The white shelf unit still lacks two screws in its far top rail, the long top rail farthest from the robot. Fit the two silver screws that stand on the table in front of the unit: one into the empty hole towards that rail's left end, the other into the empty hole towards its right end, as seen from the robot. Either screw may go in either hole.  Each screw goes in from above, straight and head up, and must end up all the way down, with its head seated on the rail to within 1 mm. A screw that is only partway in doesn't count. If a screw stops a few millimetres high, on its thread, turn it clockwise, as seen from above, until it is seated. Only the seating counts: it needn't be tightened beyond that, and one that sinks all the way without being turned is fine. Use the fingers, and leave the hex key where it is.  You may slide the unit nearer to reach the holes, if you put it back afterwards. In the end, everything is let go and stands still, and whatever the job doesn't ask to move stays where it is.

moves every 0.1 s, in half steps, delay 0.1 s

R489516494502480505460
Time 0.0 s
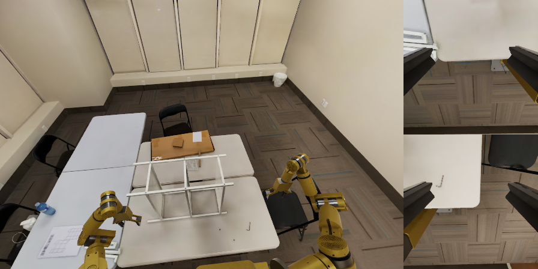C545 R617788377503600498600497507092e653735343 L380788336499600496600501506091e345739310

R475532483500460511460
R466552469502440514460
R456564465506426519461e565512449
R458570460510422517478e570510442
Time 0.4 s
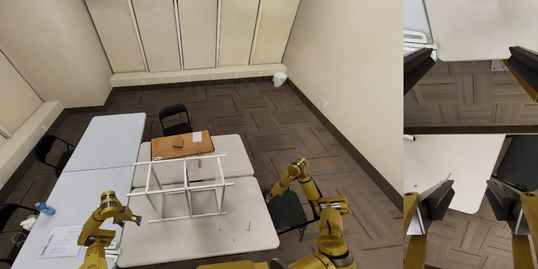C545 R609794376492600503590506543038e658738339 L380788336499600496600501506091e345739310

R465570456512422517490
R462570455514424516500
R464570455517424514500
R460566454522424514500
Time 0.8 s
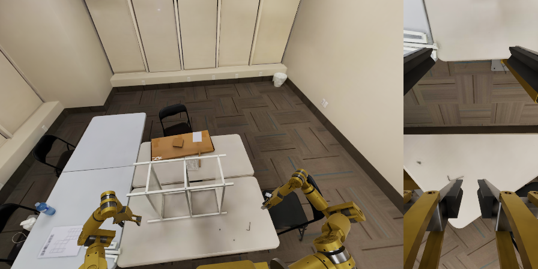C545 R598807370476597507548505588021e670740327 L380788336499600496600501506091e345739310

R462566454524428514500
R463566451527426512500
R464564450528428509500
R464560450532430508500
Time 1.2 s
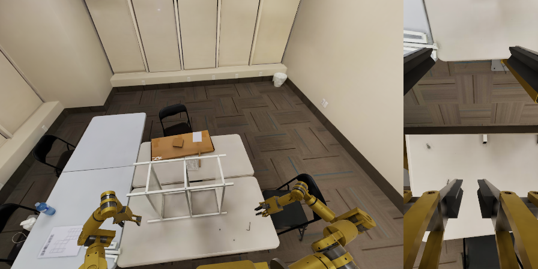C545 R588818363461592511491484598021e679742315 L380788336499600496600501505091e345739310

R457556453535432510500
R461556447538432507500
R463556447540434506500e518502457
R463550447544436504500e514502459
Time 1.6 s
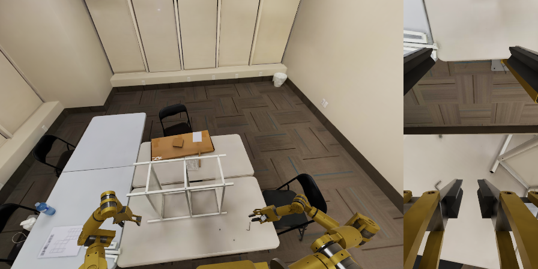C545 R578828357449584516445454569021e683744305 L380788336499600496600501505091e345739310

R465546448547438501500
R464542444549440498500
R462538445552442499500
R464530444553444496500
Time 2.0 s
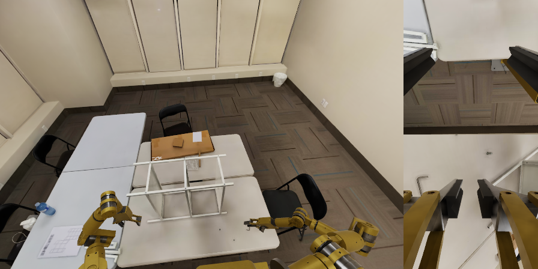C545 R570835349440577522423437512021e684746297 L380788336499600496600501505091e345739310

R468530444553448491500
R466524445556448488500
R469522446559450485500e493512475
R471518450558454483500e490516472
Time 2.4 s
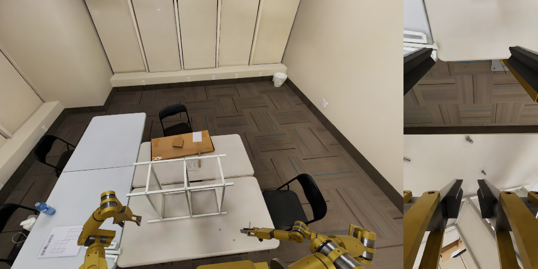C545 R563841340436571530425453453021e683749288 L380788336499600496600501505091e345739310

R470516452561452479500
R475514465555458480500
R483520466546466481500
R485532481526482490500
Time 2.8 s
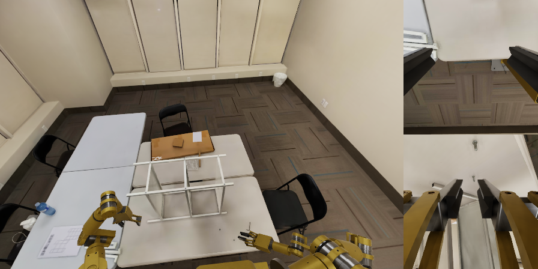C545 R558843334435565539444494417021e680754281 L380788336499600496600501505091e345739310

R485544487
R495530494e487512510
R499510498e497502512
R501504497
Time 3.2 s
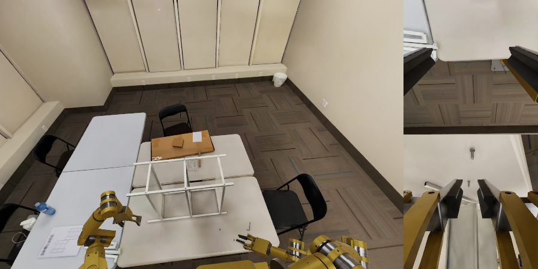C545 R555849331434563540448500415021e677757278 L380788336499600496600501505091e345739310

R503506497
R503506497
R503504497
R501502497
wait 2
R497512499
R495522502
R489532505
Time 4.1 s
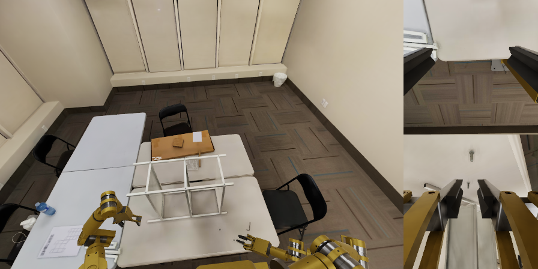C545 R555850331434564540448500415021e676758279 L380788336499600496600501505091e345739310

R484540507
R484536507e477518521
R486530508e478514525
R488522508
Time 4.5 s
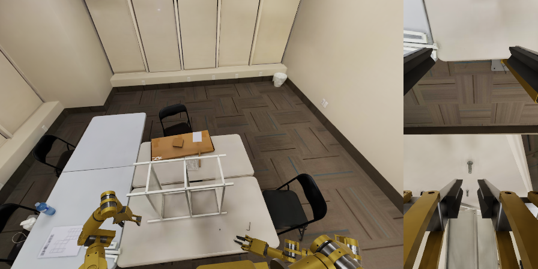C545 R553858332434564540448500415021e672761281 L380788336499600496600501505091e345739310

R491518504
R495510502
hold
hold
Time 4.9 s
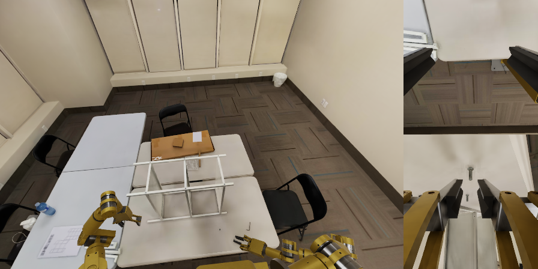C545 R552862333434564540448500414021e670763282 L380788336499600496600501505091e345739310

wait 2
R496506502
R493512503
R492514506
R492512506
